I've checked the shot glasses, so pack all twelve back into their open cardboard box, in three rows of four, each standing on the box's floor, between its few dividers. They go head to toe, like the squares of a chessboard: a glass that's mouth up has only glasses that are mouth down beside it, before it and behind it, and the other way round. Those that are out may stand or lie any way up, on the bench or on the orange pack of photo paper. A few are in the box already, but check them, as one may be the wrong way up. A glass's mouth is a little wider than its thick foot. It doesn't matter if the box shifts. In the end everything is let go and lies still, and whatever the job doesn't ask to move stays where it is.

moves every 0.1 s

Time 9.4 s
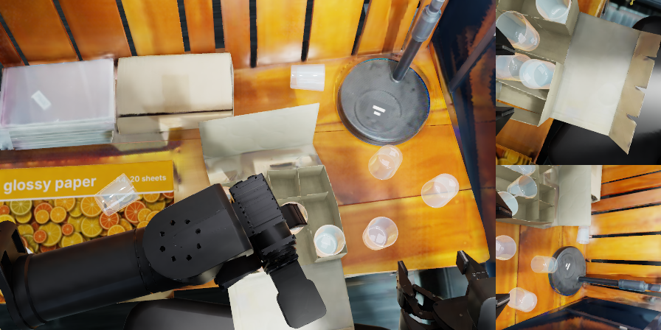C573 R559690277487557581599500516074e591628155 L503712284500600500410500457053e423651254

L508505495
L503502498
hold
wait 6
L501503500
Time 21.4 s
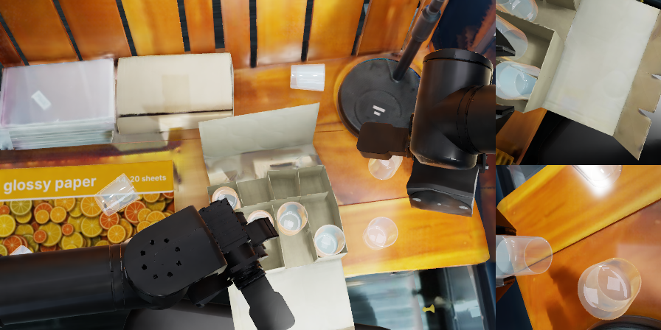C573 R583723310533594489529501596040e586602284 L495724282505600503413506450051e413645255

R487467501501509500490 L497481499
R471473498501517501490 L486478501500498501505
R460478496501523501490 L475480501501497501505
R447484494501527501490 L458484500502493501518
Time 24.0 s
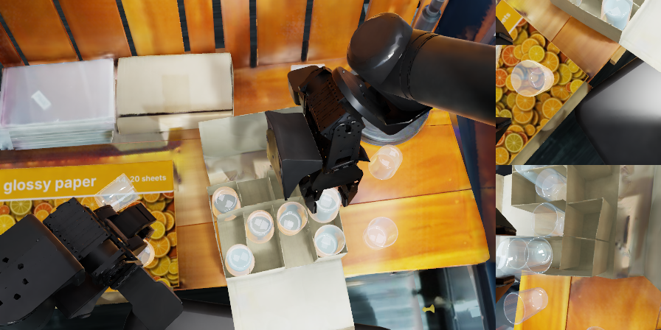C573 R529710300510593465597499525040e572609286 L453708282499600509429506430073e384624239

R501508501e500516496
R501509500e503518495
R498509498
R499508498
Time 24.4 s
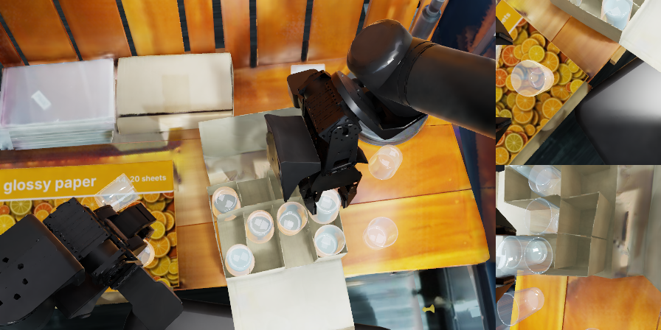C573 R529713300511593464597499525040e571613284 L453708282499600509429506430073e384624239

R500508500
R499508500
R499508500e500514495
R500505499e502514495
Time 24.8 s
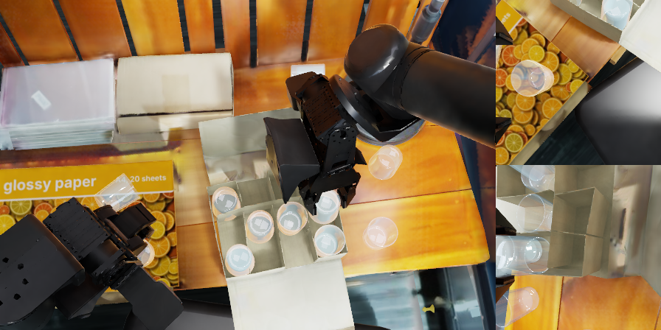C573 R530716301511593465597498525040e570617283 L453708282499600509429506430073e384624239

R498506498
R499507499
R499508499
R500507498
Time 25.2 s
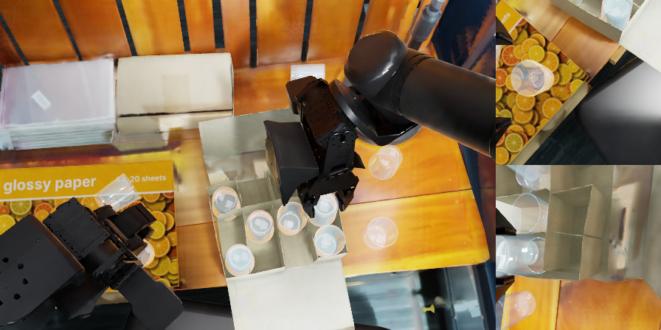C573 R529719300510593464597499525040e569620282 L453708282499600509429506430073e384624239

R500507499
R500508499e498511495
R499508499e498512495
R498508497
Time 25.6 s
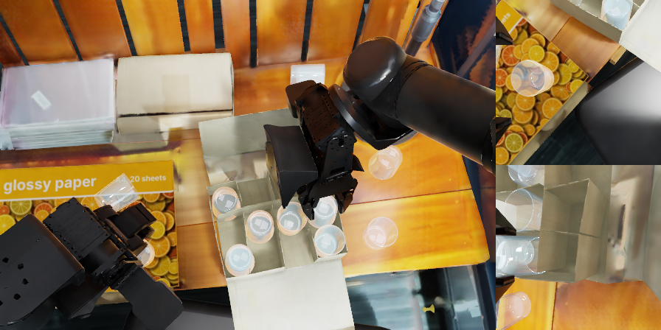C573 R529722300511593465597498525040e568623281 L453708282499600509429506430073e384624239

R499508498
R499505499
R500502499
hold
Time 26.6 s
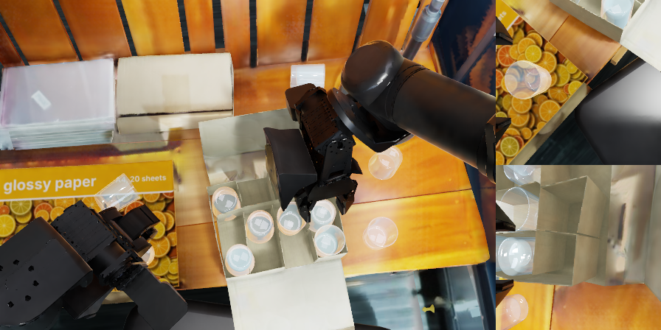C573 R529723299510593464597499525050e568624281 L455713283499599510429506430073e385626239

L504531500501500501500
R500490501 L500526501
R501480501 L500519499
R509480510501496502500 L500510501500500500460
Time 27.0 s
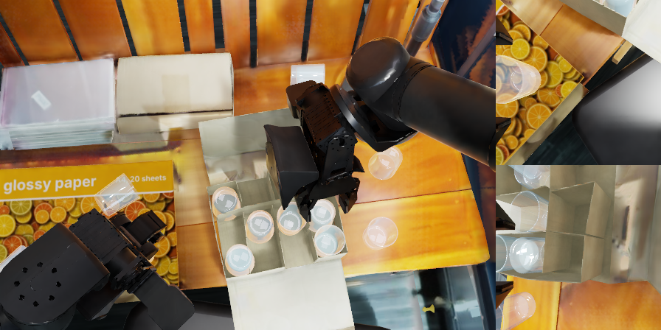C573 R530719299510593464597499526052e570622281 L455721283498599511429506430068e388630240

R516485516503491503500 L501504500500501500460
R522490521506483505508 L501501500500501500470
R522493521507476507508 L501501500500500500488
R520494521507473508512 L501501500500500500488
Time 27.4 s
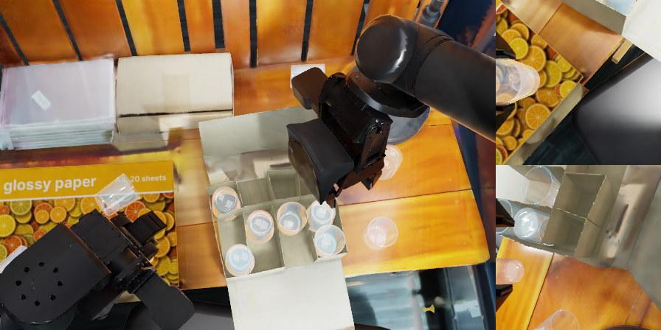C573 R539717307512596474586503551059e574617283 L455722283498599511429506430045e388631240

R518494521507473508508 L501501500500500500488
R519494520508472508506 L501492500
R520495519508472508500 L502482501
R521497518508472508500e530472498 L514477506500498499490
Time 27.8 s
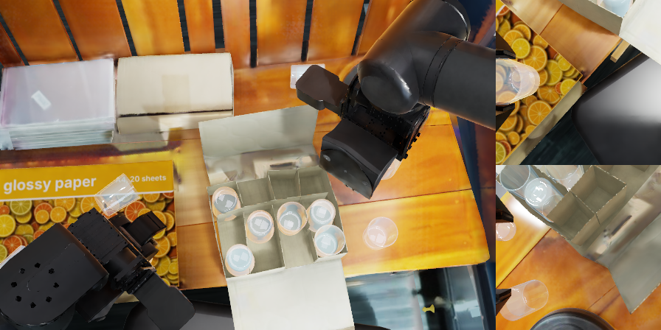C573 R547716315506599489559505581066e584611282 L455718282497600509430505429045e389631241

R523497517507472507500e530471497 L526478511500496499490
R526497515506475504500 L545481515498493498490
R523498513506480504500 L554482519497490498490
R518499511503488503500 L558484522497488497490
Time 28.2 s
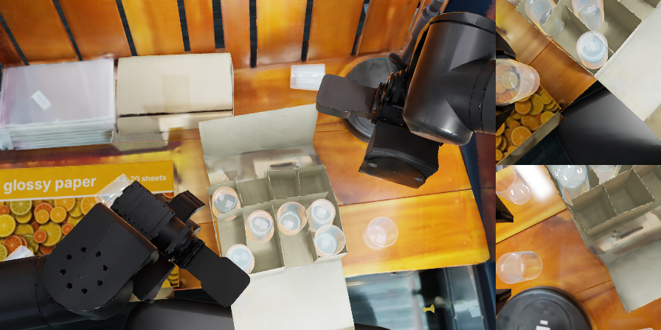C573 R555715322500600499530501596066e593603280 L473711287498600504439502421045e400638250

R517499510501495500500 L555486521497488498490e551523529
R510499507 L546492519498491499490
R505499503 L538497516498493499490
L519506511499495500490
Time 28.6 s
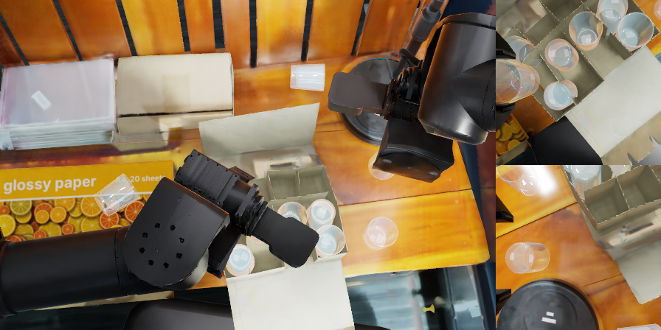C573 R558715323500600499527500596066e595601280 L491708292500600500449500414045e417645258

L507512506
L500511502e501497504
L502504500e500496505
L501499503
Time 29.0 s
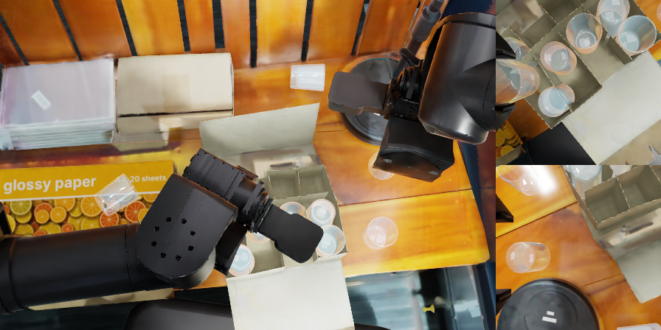C573 R558715324500600500527500596066e595602280 L491711293500600499450499413045e419645259

L501499502
L501499501
L501499501
L502499501
L501499502
L501499502
L501499502
L501499502
L501499502
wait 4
R500509501 L501500500
R501519501 L501500500499499500490
R502529499 L501506500
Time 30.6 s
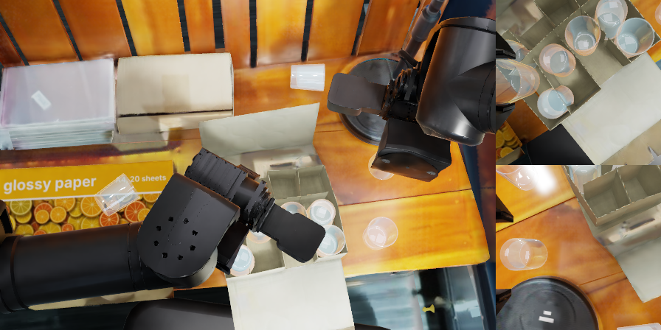C573 R558719325500600500527500596066e593604280 L492711293500600500450500413045e419645260

R503534497 L500511500
R503528497 L499516499e502499503
R502521497 L499518498e502499502
R501511499499500500461 L498519499
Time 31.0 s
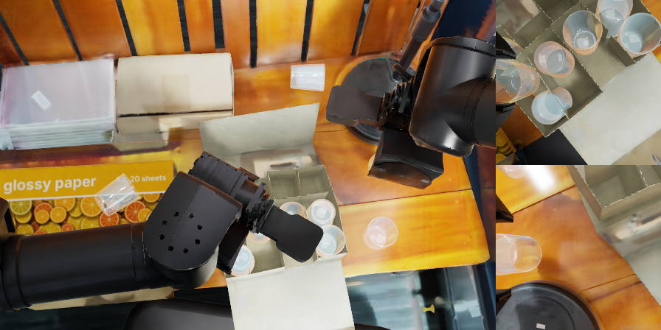C573 R559728324500600500527500596062e590610280 L492717294500600500450500413045e420645260

R500505498499500500461 L499521498
R500501499500500500471 L499519497
R499501499500500500488 L499515497
R499501499500500500488 L500508498499500500514
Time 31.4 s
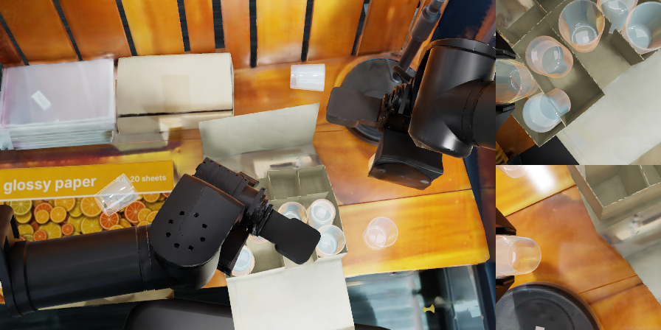C573 R559729324500600499527501596040e590611280 L492723294500600500450500413045e421647259

R500501499500500500488 L500504497499500500514
L500501498499500500511
hold
R499489499 L500489498
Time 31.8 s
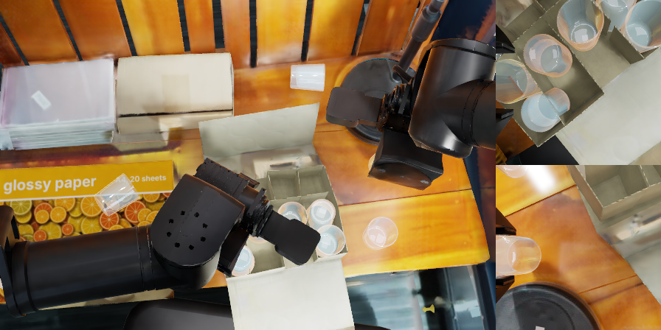C573 R559728324500600499527501596040e590610280 L492723293500600499450499413057e421647259

R499477499 L500476499
R493462501500504500490 L497464502498494502500
R487455501501507501490 L494459503497487504500
R472450498501511501490 L487468508496483504508
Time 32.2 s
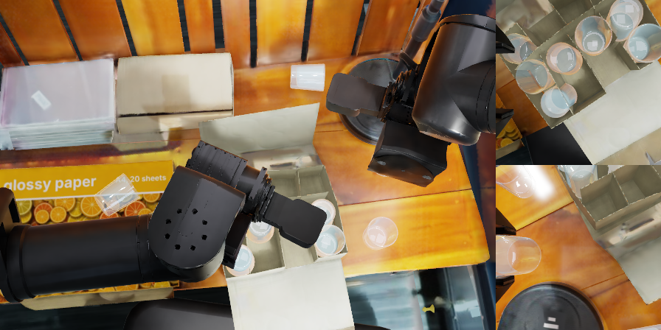C573 R557717322500600498532501595040e594604280 L490711293496600495459494409057e421644262

R462448494501514501490 L479480510495482505508
R453454492501514502490 L465494516493476507512e497482516
R452461491501513501490 L458503520493473508508e496481516
R453478489500512501490 L453507523493471510507
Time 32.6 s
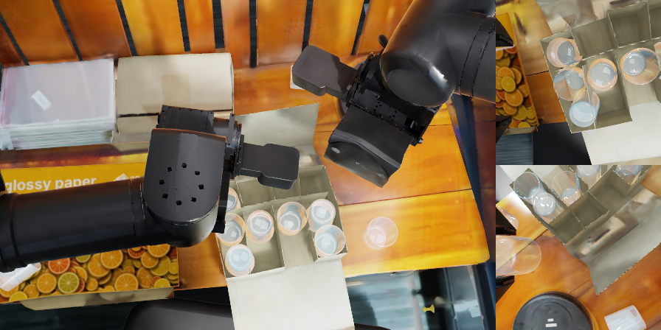C573 R540698318501600500553500585040e590601282 L476708300490598482495482402070e421637268

R453489489500511502490 L453510521492470509500
R456505487500512501490 L455511520491470509500
R457515486500512501490e473512506 L455510520491470509500e507489512
R460524486499511501490e473514505 L461508518493475507500e507488512
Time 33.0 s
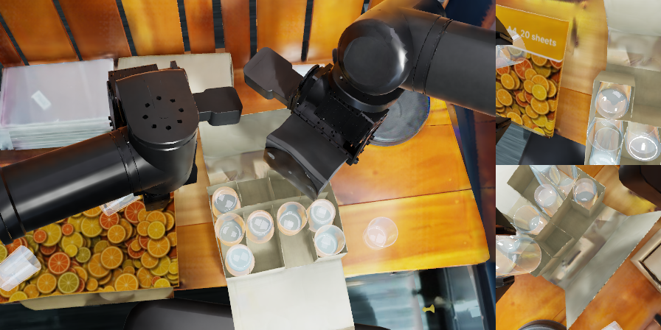C573 R522700313499600500567501574040e581606284 L459712307489593466537472411073e423635271

R467527488499509499490 L464506517495480506500
R480526492499505499490 L473506511497489503500
R491523494 L479505509499495502500
R499513499 L489503504e498494504
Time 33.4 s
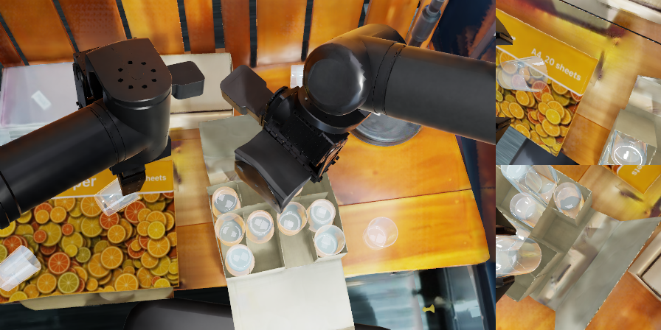C573 R515709311500600500571500570040e574611285 L450714312490592462549471418073e424633273

R499505499 L496501500e498494504
R499500499 L498499500
R499500499
hold
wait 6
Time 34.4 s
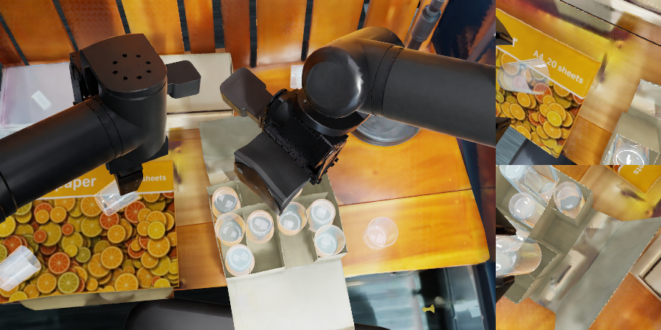C573 R515710311500600500572500570040e573612285 L448714312490592461550471418073e424631274

hold
R497501502
R495502503500500499490
R497505502
R500507500
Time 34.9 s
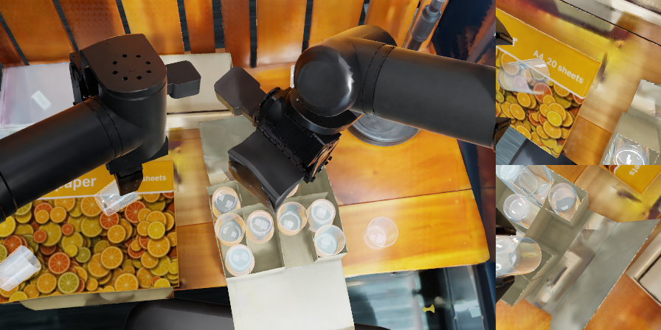C573 R513711311500600500572500570040e571612285 L448714312490592461550471418073e424631274

R502509499
R501509500
R500509500
R501508500
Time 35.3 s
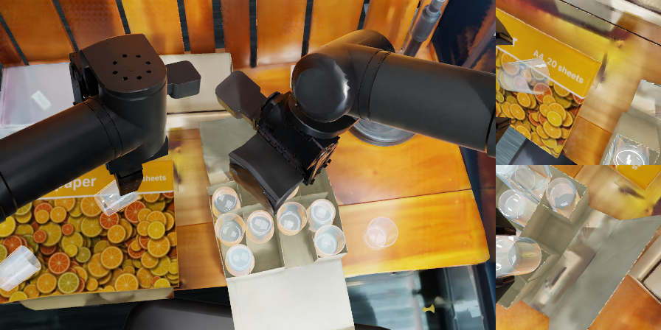C573 R513714311501600500572500570040e570614284 L448714312490592461550471418073e424631274

R501508499
R501507500
R501508499
R501508500
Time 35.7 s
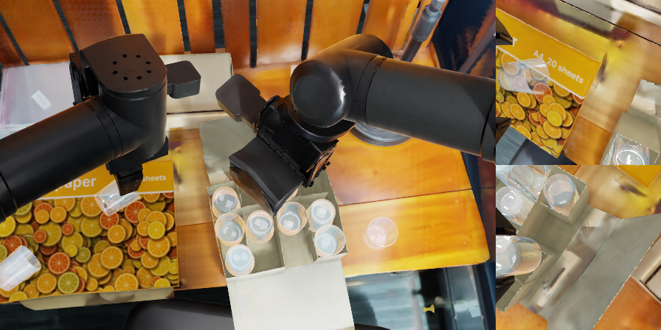C573 R513717311501600500572500570040e569615284 L448714312490592461550471418073e424631274

R501509499
R501508499e497510497
R501508499e498510496
R500508499
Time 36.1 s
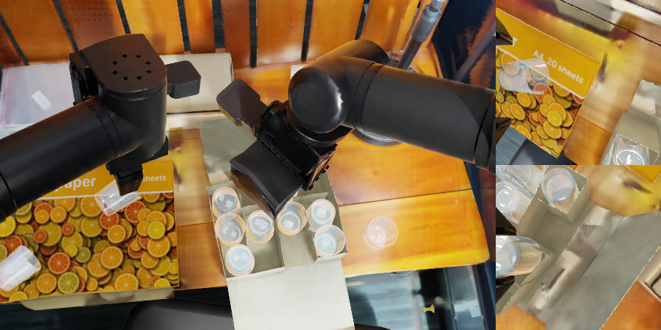C573 R514720311501600500572500570040e569618283 L448714312490592461550471418073e424631274

R500508499
R500508499
R501508499
R501509499
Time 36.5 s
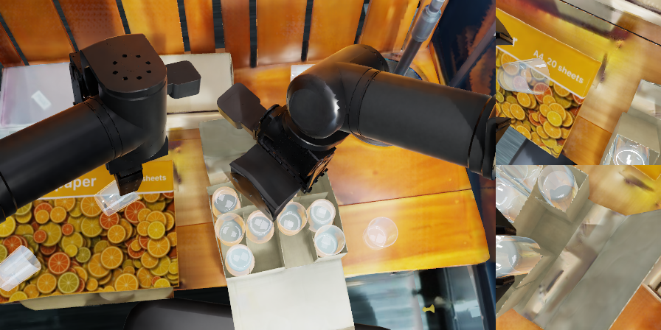C573 R513723311501600500572500570040e568619283 L448714312490592461550471418073e424631274

R501509499
R501508499
R501506500
R501503500
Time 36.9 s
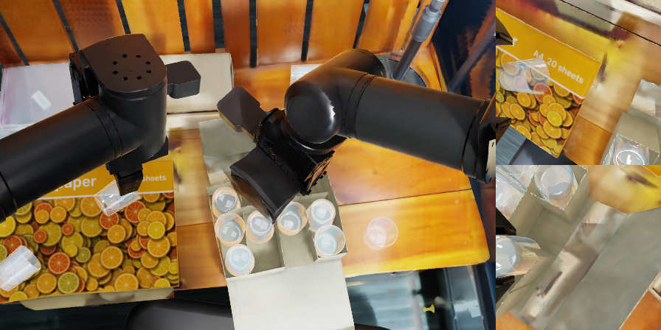C573 R513725311501600500572500570040e567621282 L448714312490592461550471418073e424631274

R501502500
hold
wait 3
R501500500500500500514 L502509499
R501500500500500499513 L504518498499499500500
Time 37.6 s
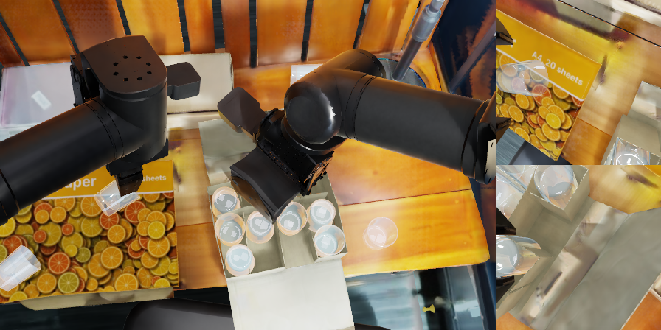C573 R514725311501600500572500570045e566621282 L449716312490592461550471418073e425633273

R501500500500500499510 L505526495
L502530495500498500500
R501490500 L500524495
R502480499 L501517496
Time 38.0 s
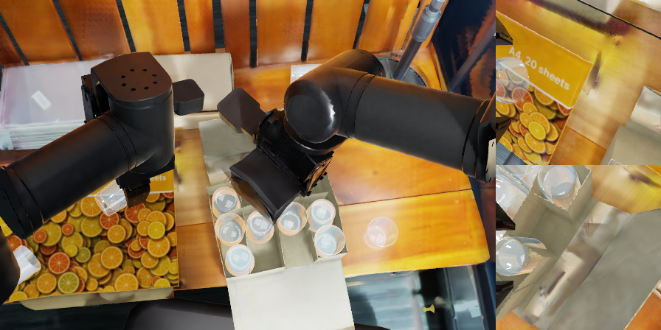C573 R514724310502600499572499570051e568620282 L449727310490592461552471419073e430638271

R510478497500495501500 L501507499500499499460
R519483493500491501500 L502503499499499499460
R525489490500482500510 L501500501500500500470
R525493488500473501510 L501500501500500500488
